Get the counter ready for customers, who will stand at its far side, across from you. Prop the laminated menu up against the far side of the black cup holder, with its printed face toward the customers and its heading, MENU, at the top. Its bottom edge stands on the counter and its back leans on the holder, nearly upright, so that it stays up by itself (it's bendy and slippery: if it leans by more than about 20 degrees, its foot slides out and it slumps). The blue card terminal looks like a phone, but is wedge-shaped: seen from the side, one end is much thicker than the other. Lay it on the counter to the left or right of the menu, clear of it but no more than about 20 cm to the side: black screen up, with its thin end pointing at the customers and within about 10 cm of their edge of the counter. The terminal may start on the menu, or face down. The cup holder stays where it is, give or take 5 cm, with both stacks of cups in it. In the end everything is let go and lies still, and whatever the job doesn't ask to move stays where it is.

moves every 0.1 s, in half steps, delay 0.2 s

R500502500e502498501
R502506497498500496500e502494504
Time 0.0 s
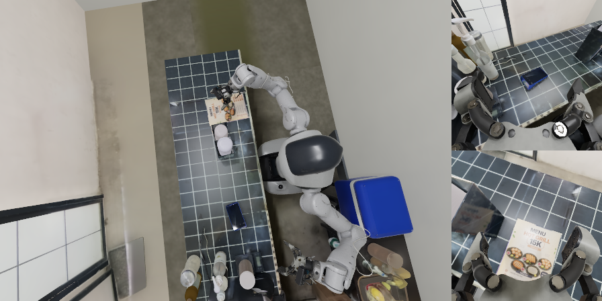C583 R484775359429556458447498585121e584789394 L560738151408528527529502596120e674771163

R503510492494500491500e506486506
R504516491492500487500e508480510
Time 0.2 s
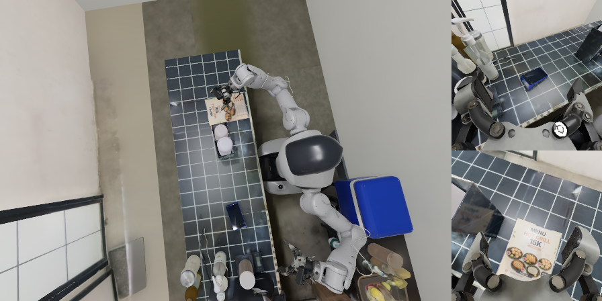C583 R484776359429557457447498585121e585789394 L560738151408528527529502596120e674771163

R504524491489500483500e511472512
R505528489487502480500e512466515
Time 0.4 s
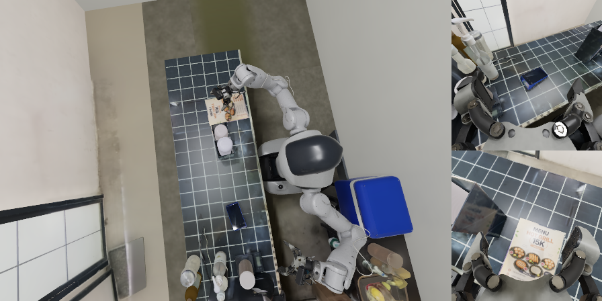C583 R484777358431558456447503585121e585788394 L560738151408528527529502596120e674771163

R507534490485504476500e512460515
R507538490483506472500e512452515
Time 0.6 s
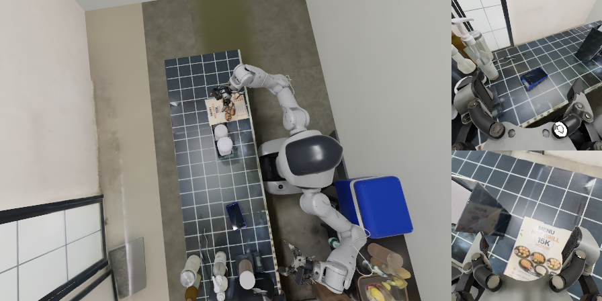C583 R485778356435560453447510584121e586785396 L560738151408528527529502596120e674771163

R506540494483508467500e510444514
R506542499482512465500e507440512
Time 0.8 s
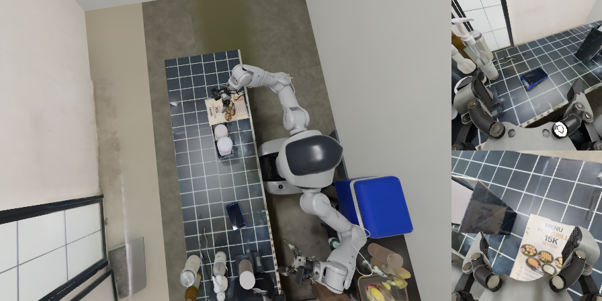C583 R486781355440562449450521584121e587781397 L560738151408528527529502596120e674771163

R502542504482518465500e503436509
R500544507482522462500e499430504
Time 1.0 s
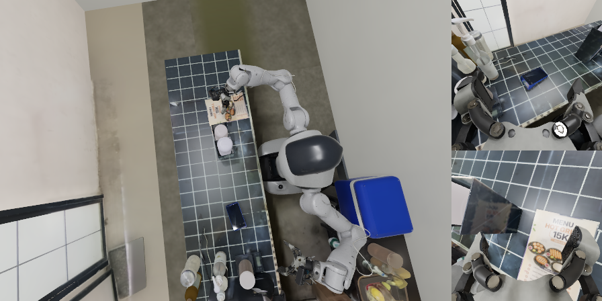C583 R486784353446565446456533583121e588775398 L560738151408528527529502596120e674771163

R498546511483524460500e493426500
R493548517486528460500e486422496
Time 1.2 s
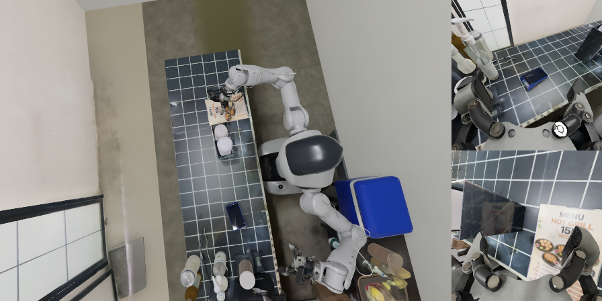C583 R486788353451567444467545583121e589769399 L560738151408528527529502596120e674771163

R490544527490534460500e482420491
R488542530493538460500e475422484
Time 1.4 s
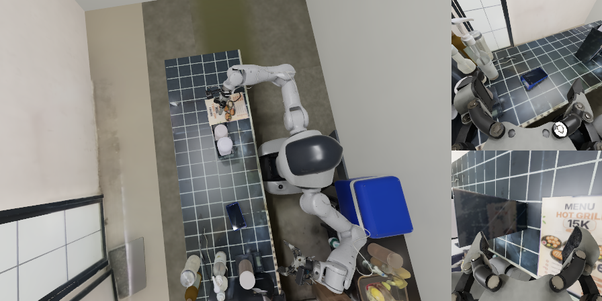C583 R486792353456569443482555581121e588761399 L560738151408528527529502596120e674771163

R486548532495540461500e468426476
R483546537498540463500e462428470
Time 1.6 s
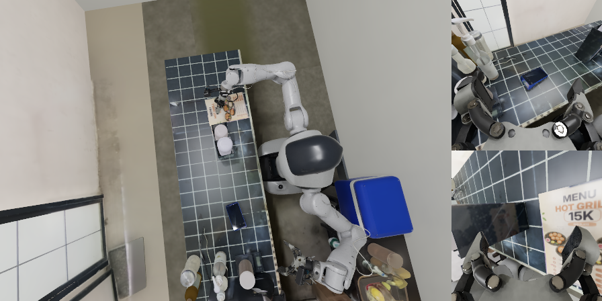C583 R484795355459572445501561579121e586753398 L560738151408528527529502596120e674771163

R483546541501542462500e455432463
R480544542504544464500e449438457
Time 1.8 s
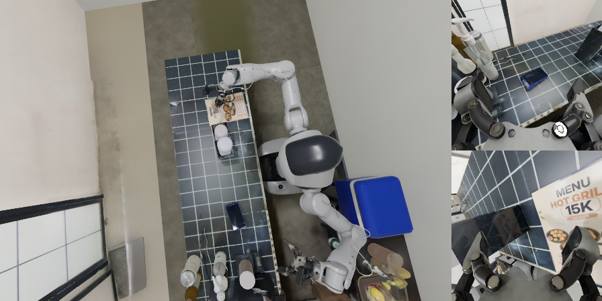C583 R482799358461576448521562576121e583746396 L560738151408528527529502596120e674771163

R480542542509542468500e447444453
R479538539511540472500e444450447
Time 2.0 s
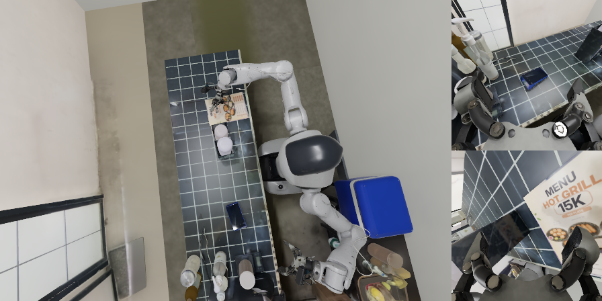C583 R479802361464581453541559570121e578740392 L560738151408528527529502596120e674771163

R480534535513540473500e442458443
R482532531515538474500e441466440
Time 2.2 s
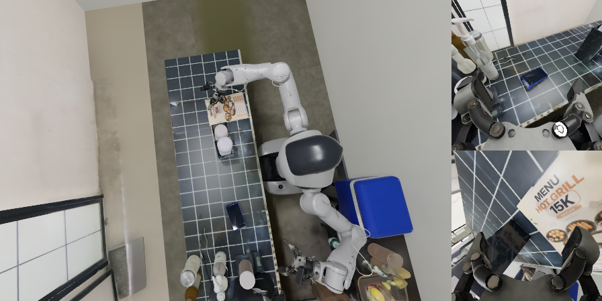C583 R476806365466585460557552563121e573734387 L560738151408528527529502596120e674771163

R479528525514534478500e441474437
R479526517515532481500e442482436
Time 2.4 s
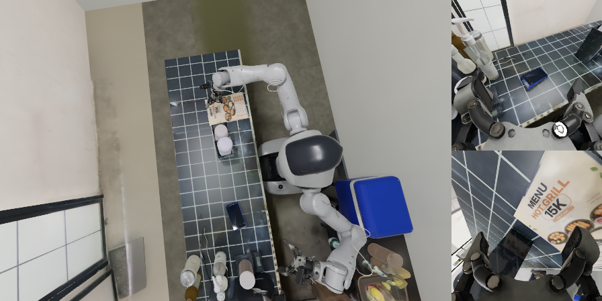C583 R473809368469590468571544555121e567730381 L560738151408528527529502596120e674771163

R479524510515530481500e445490435
R482520502515524484500e448496437
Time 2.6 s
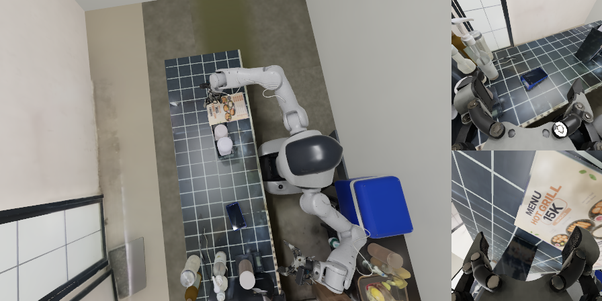C583 R471812370472593475581537546121e561728375 L560738151408528527529502596120e674771163

R482520495514520485500e454500439
R483518489513518487500e457504441
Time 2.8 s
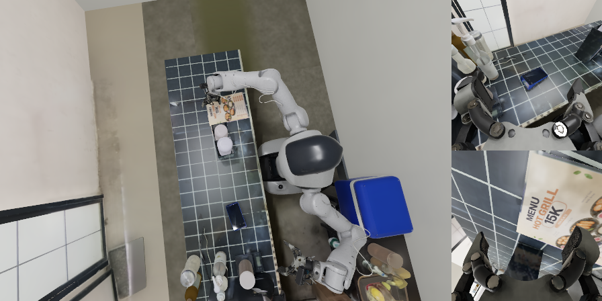C583 R468814370476595482588529538121e556727369 L560738151408528527529502596120e674771163

R484516485512516489500e461506446
R486514481511514490500e468508450
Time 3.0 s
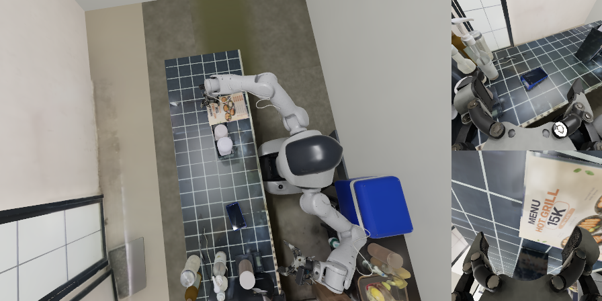C583 R466816369479597487592524532121e551727363 L560738151408528527529502596120e674771163

R488514482509510494500e474508456
R490512482506508494500e478510464
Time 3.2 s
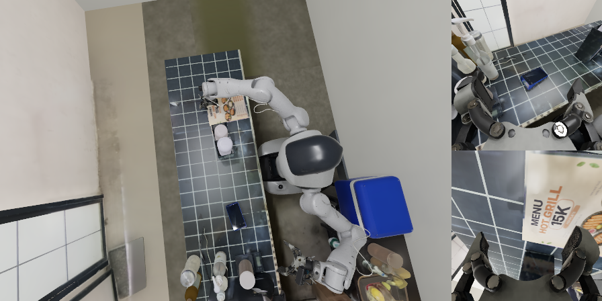C583 R464818368482598492594519527121e548728358 L560738151408528527529502596120e674771163

R493510486506506494500e484510470
R495508490505504496500e488508478
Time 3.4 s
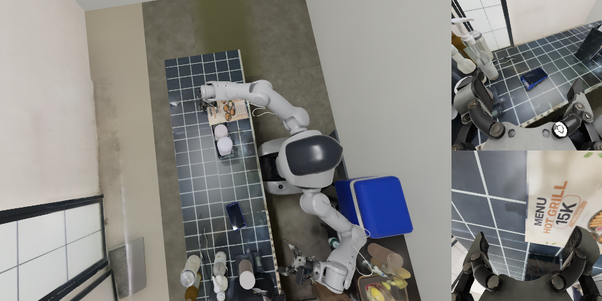C583 R463819365484599494596517524121e545728354 L560738151408528527529502596120e674771163

R499506494e493504486
Re497502493
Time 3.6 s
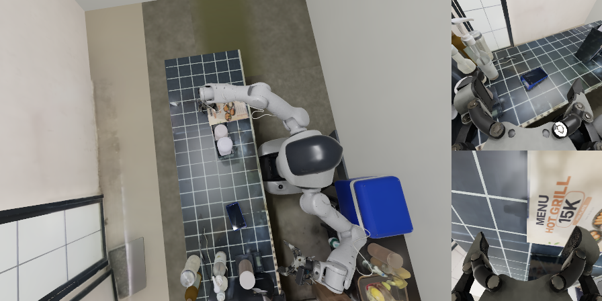C583 R462820364486599496596515523121e544729351 L560738151408528527529502596120e674771163

hold
hold
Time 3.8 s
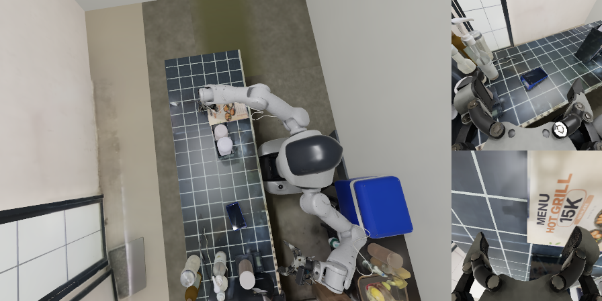C583 R462820363486599497596514522121e543730350 L560738151408528527529502596120e674771163

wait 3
R497504501500500500460
R497510501500500500460
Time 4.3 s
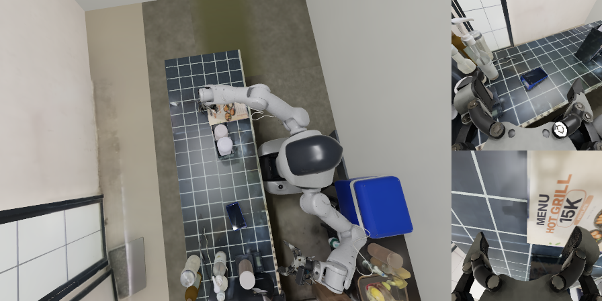C583 R462820363486599497597514522121e543730350 L560738151408528527529502596120e674771163

R500514500500500500460
R500514500500500500460e490506482
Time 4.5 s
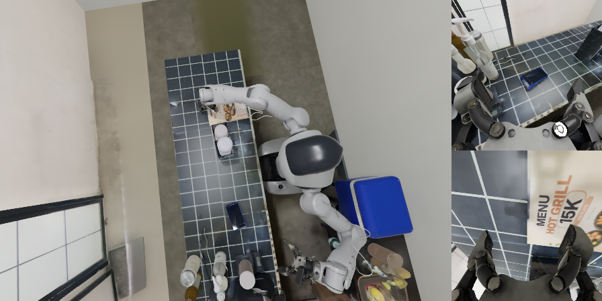C583 R462821364486599498597514522100e543730350 L560738151408528527529502596120e674771163

R498514499500500500465e488508478
R499514504503498499480
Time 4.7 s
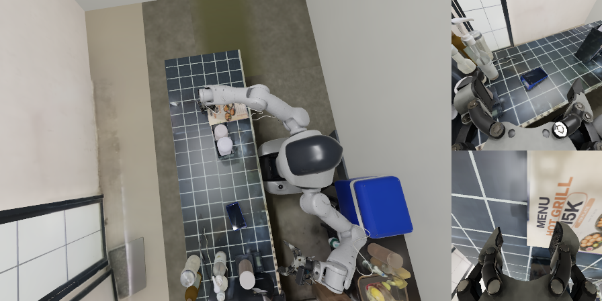C583 R462822364486599497597514522071e542731349 L560738151408528527529502596120e674771163

R499512502500498500493
R500512500
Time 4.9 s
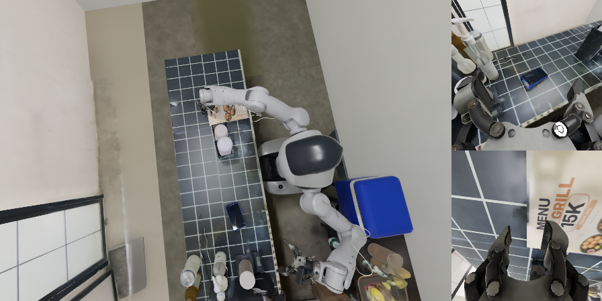C583 R462824364486599498597514522047e541731347 L560738151408528527529502596120e674771163

R500512500
R500514500e491508485
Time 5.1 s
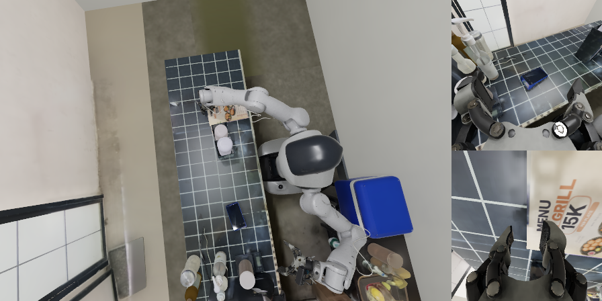C583 R461825364486599498596514523044e541732347 L560738151408528527529502596120e674771163

R500514500e490510482
R501514503
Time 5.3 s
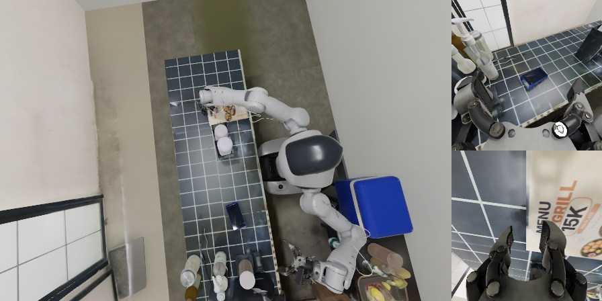C583 R461826364486599497596514522044e541733347 L560738151408528527529502596120e674771163

R500514500
R498512499
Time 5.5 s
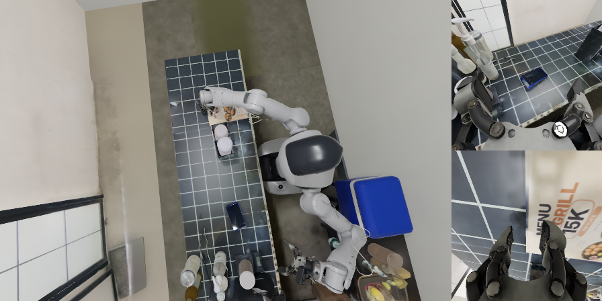C583 R461828364486599498596514522044e540734345 L560738151408528527529502596120e674771163

R498512499
R498512499
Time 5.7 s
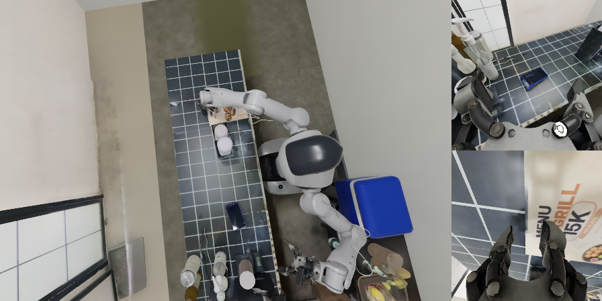C583 R462829364486599498596514523044e539734345 L560738151408528527529502596120e674771163

R498512499e494508487
R500500500
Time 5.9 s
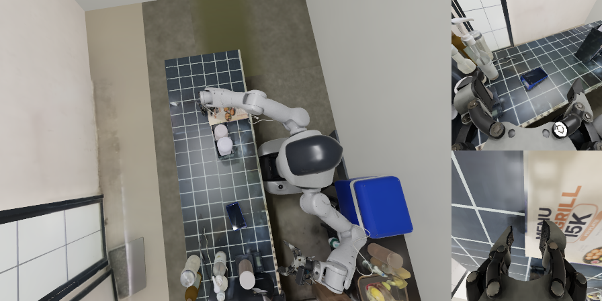C583 R461830364486599498596514523044e539735345 L560738151408528527529502596120e674771163

R500500500500500500500
hold
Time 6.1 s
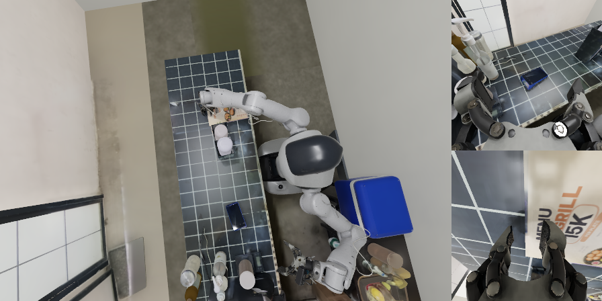C583 R461830364486599497596515522044e539735344 L560738151408528527529502596120e674771163

hold
R500504500500500500460
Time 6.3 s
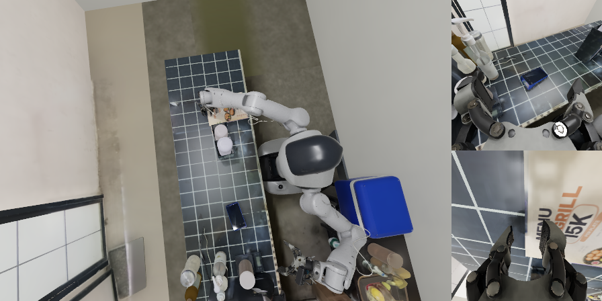C583 R461830364486599497596515522043e538735343 L560738151408528527529502596120e674771163

R500506500500500500460
R501506498500500500470
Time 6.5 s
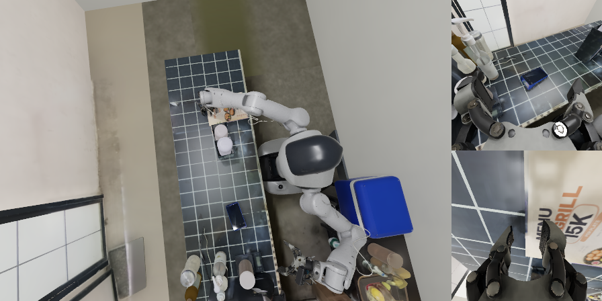C583 R461830364486599497596515522037e538735343 L560738151408528527529502596120e674771163

R501502498500500500489
R500500500500500500492
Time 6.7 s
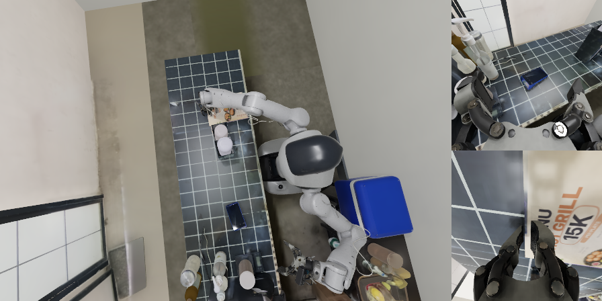C583 R461831364486599498596515522010e538736343 L560738151408528527529502596120e674771163

R500500500500500500492
R506464499500498500492
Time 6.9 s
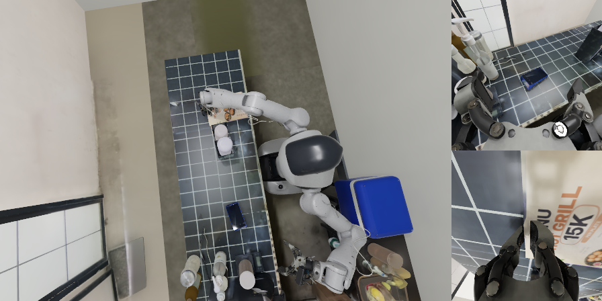C583 R461831364486599498596515522009e538736343 L560738151408528527529502596120e674771163

R512430500
R511396502502492501492
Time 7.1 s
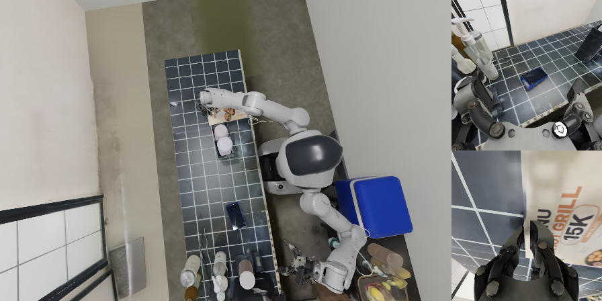C583 R461830364486599497596514522009e539735343 L560738151408528527529502596120e674771163

R513384502504488501492
R517380499507482500492
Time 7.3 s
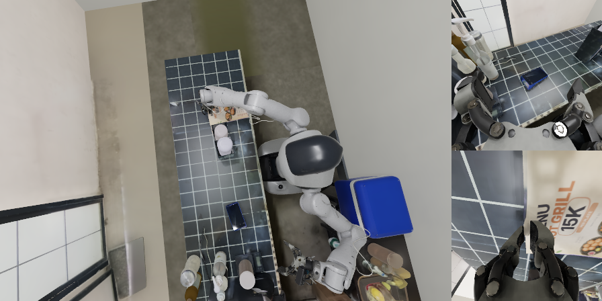C583 R463822364487599497596514524009e541730343 L560738151408528527529502596120e674771163

R519380496509476501492e534446467
R519384496511472502492e532450461
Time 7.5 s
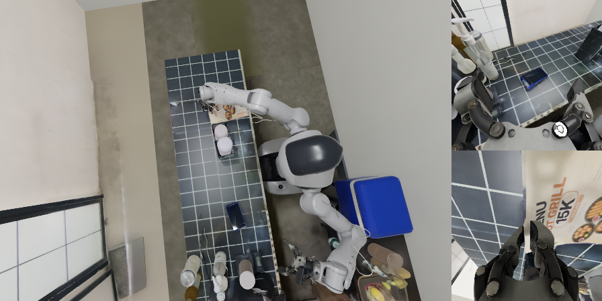C583 R465811364488599498595512530009e544724341 L560738151408528527529502596120e674771163

R523386498514466500492
R522398495516464498492
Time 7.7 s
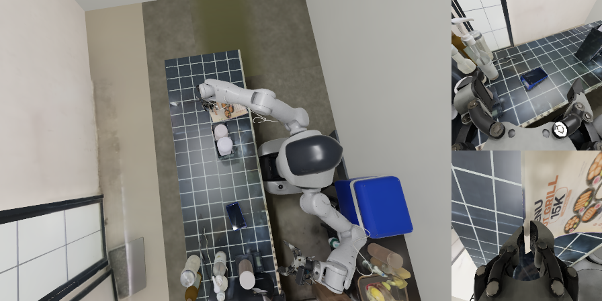C583 R468800363488599500591511539009e548719338 L560738151408528527529502596120e674771163

R519408493514464500492
R518420490514464500492
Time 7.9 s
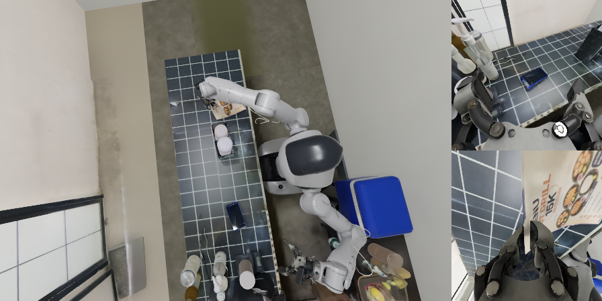C583 R471789363489599503585508551009e551715335 L560738151408528527529502596120e674771163

R519426493513464499492
R520434492514464497492
